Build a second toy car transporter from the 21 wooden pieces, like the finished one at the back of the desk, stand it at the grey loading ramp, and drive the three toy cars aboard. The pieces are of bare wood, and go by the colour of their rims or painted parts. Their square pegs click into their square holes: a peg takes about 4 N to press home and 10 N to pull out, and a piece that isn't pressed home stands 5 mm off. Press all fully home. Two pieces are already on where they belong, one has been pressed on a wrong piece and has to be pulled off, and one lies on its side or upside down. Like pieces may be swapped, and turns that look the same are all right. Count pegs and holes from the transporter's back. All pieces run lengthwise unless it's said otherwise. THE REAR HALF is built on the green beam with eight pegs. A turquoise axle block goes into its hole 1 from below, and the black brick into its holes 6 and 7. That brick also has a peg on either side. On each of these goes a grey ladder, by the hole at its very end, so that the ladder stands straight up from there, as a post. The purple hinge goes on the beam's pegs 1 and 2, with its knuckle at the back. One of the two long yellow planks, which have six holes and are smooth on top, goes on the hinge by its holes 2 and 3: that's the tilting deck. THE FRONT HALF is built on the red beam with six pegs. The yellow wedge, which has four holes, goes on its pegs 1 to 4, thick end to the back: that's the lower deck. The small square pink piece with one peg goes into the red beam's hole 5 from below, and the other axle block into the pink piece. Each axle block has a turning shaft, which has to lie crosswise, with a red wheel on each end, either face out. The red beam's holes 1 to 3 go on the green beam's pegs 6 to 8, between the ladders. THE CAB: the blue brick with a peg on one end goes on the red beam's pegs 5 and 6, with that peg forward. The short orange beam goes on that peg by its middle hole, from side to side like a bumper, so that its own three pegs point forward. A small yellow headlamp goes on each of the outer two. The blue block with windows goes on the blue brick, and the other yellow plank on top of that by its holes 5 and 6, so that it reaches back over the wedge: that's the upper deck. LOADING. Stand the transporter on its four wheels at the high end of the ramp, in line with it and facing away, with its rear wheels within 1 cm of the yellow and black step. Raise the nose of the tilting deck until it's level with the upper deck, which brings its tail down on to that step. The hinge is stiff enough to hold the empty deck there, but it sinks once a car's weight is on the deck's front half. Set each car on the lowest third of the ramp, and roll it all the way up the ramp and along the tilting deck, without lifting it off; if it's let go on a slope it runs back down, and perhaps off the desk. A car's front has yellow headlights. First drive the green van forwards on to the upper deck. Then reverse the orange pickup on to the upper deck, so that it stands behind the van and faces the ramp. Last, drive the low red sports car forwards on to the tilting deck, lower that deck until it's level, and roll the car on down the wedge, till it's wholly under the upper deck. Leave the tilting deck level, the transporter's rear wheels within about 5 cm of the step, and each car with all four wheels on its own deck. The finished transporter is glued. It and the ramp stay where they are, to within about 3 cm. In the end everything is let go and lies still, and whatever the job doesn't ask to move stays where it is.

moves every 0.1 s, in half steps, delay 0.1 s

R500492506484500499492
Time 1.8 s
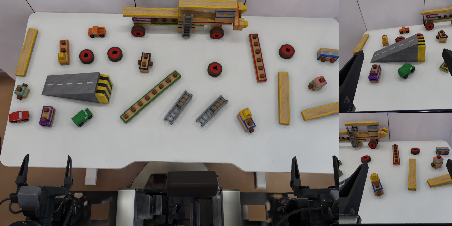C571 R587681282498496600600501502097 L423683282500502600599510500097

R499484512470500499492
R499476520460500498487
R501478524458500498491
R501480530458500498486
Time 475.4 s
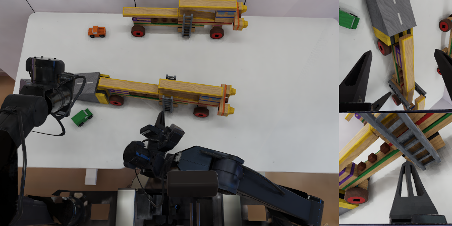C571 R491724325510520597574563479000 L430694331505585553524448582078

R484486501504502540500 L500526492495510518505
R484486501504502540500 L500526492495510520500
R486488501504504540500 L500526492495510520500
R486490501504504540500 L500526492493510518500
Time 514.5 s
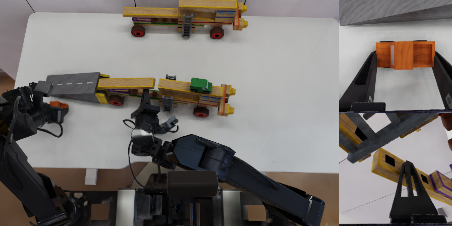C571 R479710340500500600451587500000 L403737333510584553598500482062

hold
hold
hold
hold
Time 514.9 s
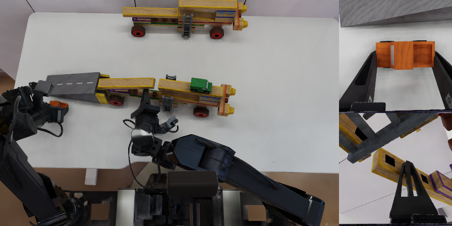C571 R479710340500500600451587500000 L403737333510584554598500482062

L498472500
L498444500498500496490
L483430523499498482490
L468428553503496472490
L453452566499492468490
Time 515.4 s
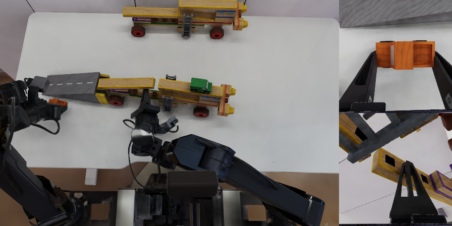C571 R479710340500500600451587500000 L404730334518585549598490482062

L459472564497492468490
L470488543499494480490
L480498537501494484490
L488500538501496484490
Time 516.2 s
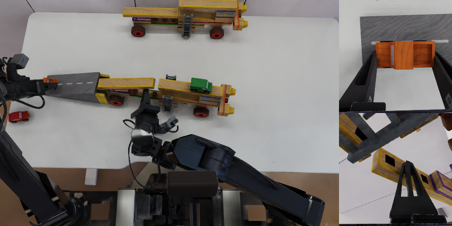C571 R479710340500500600451587500000 L397727350539578548592462487062

L494506508
L496508506
L496506508
L496506508502498498490
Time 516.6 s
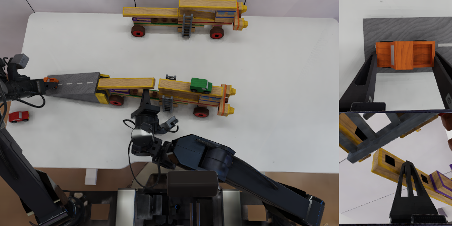C571 R479710340500500600451587500000 L397730351539578548591461488062

L496506506
L498502504
L498496504
L498492504
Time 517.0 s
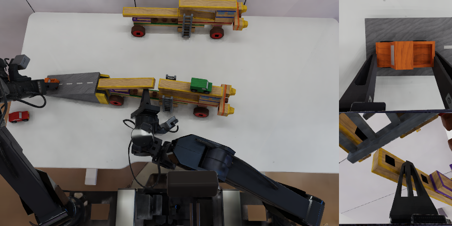C571 R479710340500500600451587500000 L396732352540578548591461489062

L496492504
L496492502
L498494502
L498496502
L498496502
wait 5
L498506504
L496512510500502502490
L495514512
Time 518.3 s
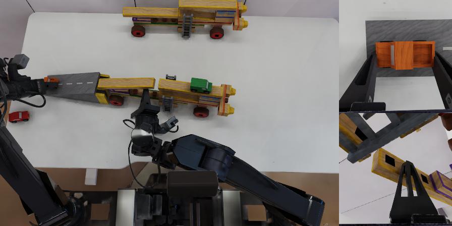C571 R479710340500500600451587500000 L396731352540577549591461488062

L498514508
L518504501
L536492496
L552484490
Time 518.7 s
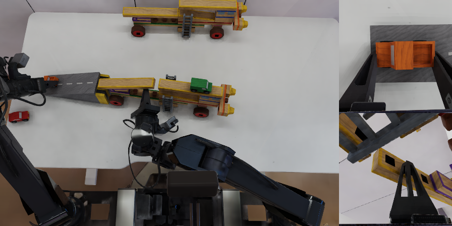C571 R479710340500500600451587500000 L396732354539577550591461489062

L558478491
L560476493
L560478493
L560478491
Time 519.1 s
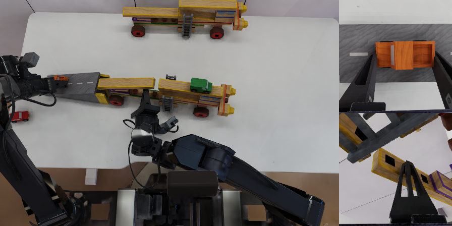C571 R479710340500500600451587500000 L406728352539577550591461489062

L560478491
L560476491
L556478491500504498490
L538486494
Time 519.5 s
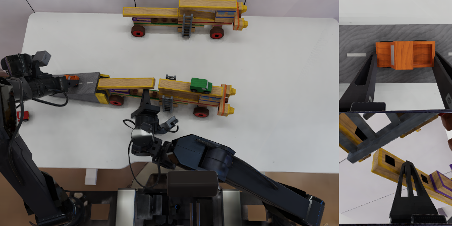C571 R479710340500500600451587500000 L417724351540577549591460489062

L532488495
L532490495498500498490
L534488496
L526490495500502498490
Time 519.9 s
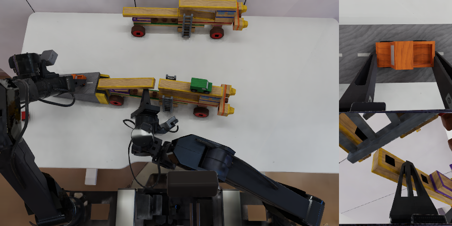C571 R479710340500500600451587500000 L423721350541577549590459489062

L522492495
L518494497
L518494497500502498490
L518494497
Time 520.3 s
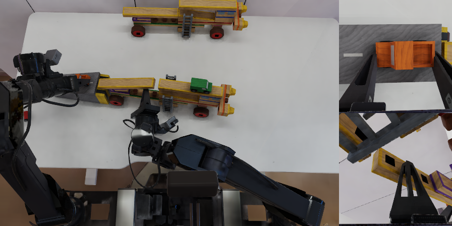C571 R479710340500500600451587500000 L427719349542576549590457488062

L516494497
L514496499
L508498498
L504502498
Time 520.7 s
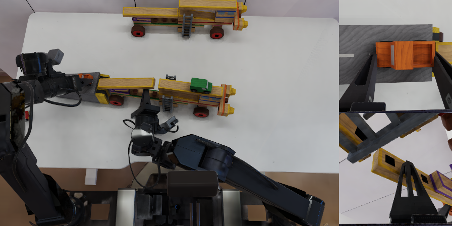C571 R479710340500500600451587500000 L429718349543576549589456488062

L504502498
hold
hold
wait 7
L520494497
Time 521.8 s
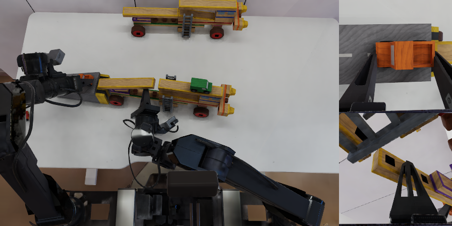C571 R479710340500500600451587500000 L429718349543576549589457488062

L540488494
L556482491502506510490
L559480489503508522490
L562476491503506520490
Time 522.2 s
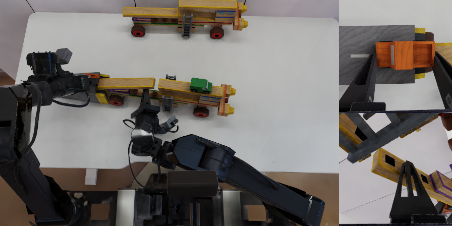C571 R479710340500500600451587500000 L436716348539578550592462488062

L566472491503504512490
L564476491500502502490
L564478491500502496490
L560478493500500498490
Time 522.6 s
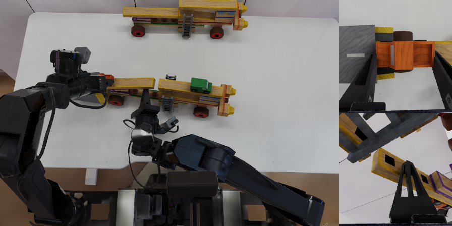C571 R479710340500500600451587500000 L448712346534580550594468487062

L560478491
L562476491
L560476491
L560478493
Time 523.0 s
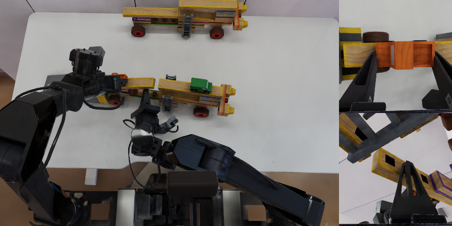C571 R479710340500500600451587500000 L459708345534580550594468488062

L558478493
L540486496
L534488498
L530490497
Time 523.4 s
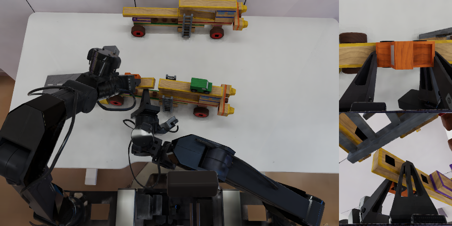C571 R479710340500500600451587500000 L468705343534580550594468487062

L534490498
L526494499
L520496499
L516496499
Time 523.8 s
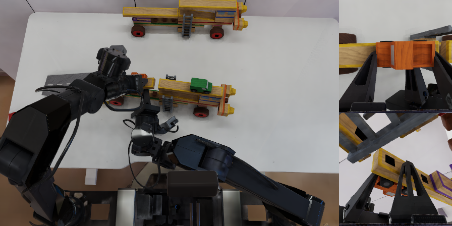C571 R479710340500500600451587500000 L473703343535579550594468486062

L516496499
L516496501
L516496501
L514496501
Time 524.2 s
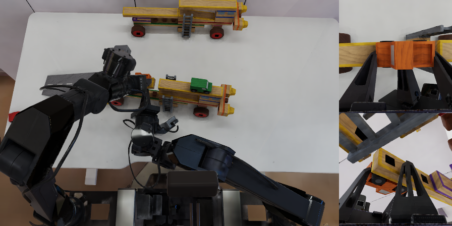C571 R479710340500500600451587500000 L476701342535579550594468486062

L508498500
hold
hold
hold
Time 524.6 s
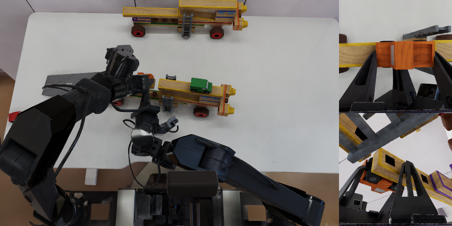C571 R479710340500500600451587500000 L478701342535579550594468486062

L518498499500498500490
L536492494
L546490492501502512490
L542494492503504528490
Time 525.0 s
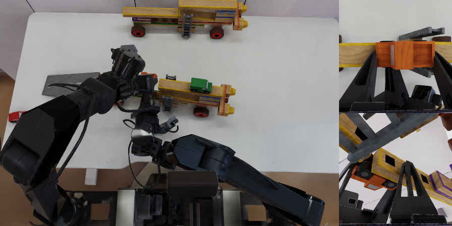C571 R479710340500500600451587500000 L481700342532580551594469488062

L536496496504504534490
L532498495504504534490
L528498495504502534490
L526498495504502534490
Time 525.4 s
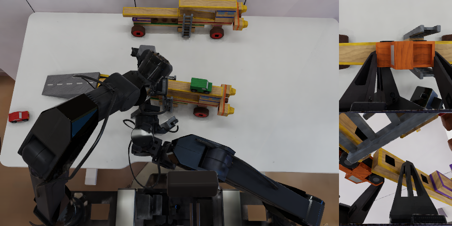C571 R479710340500500600451587500000 L487699341513584553599492487062

L534498496503502524490
L536500496501502512490
L532502495500502508490
L524502497500500506490
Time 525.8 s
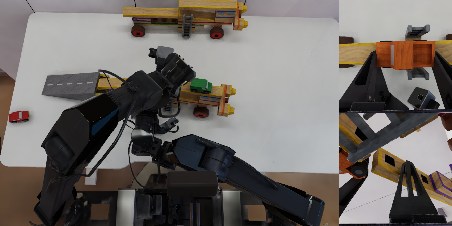C571 R479710340500500600451587500000 L492699340501584555599507487062

L520502497500500500490
L516504497498500494490
L514504495496500490490
L516504495497502488490
